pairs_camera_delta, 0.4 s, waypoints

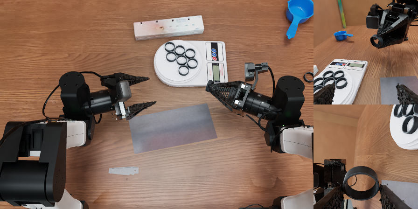R 144 -42 827, -88 -34 34, 28 22 94, 31. L -27 -32 807, 96 -22 15, 25 95 -21, 58. Camera 901, -1 -33 -94

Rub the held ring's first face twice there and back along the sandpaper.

R: position x=-80 y=-12 z=-29 rotation rx=-10.1 ry=-19.7 rz=-17.3 grip=-31 | L: position x=+35 y=-26 z=-7 rotation rx=-6.6 ry=+9.5 rz=+10.3 grip=+1
